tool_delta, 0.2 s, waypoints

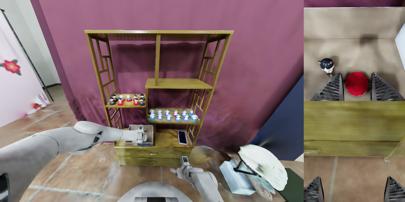R 230 854 395, -4 86 50, 100 4 2, 119. L -92 761 643, 1 79 62, 100 -1 -1, 55. Base. Camera 784, 0 45 89, 100 -1 0

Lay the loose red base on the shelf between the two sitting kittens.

R500500500500500500499 L500501500500500500502 B500500500
